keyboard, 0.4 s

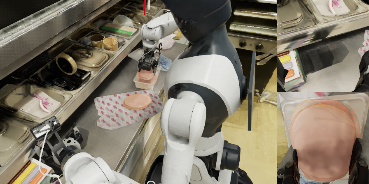R 52 761 963, -7 98 -19, -93 1 36, 85. L -267 559 380, -64 27 72, 74 -5 67, 120. Camera 843, 0 69 72, 100 0 0

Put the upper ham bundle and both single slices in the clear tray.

R> d4 w16 q4 x23
